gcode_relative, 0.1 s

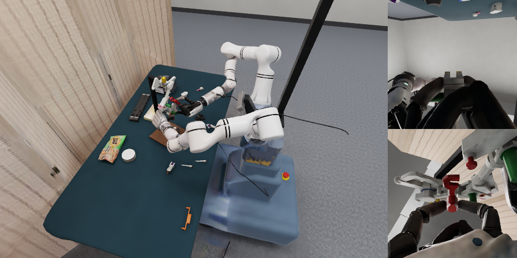R 422 5 297, 85 7 52, 29 76 -58, 15, tips 14 96 114, 4 115 148, -8 77 94, -25 82 78, -43 76 77. L 461 -1 183, -39 -91 -16, 92 -40 1, 24, tips 18 96 115, 44 117 141, 34 76 79, 51 74 70, 61 81 51. Camera 133 785 1053, 15 -63 -76, -97 -24 0

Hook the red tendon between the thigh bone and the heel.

T1 G91 G1 X-0.1 Y0.0 Z-0.4 A0.0 B0.0 C0.0 S0.0
T2 G91 G1 X-0.2 Y-0.6 Z0.7 A-0.5 B0.0 C-0.3 S5.5
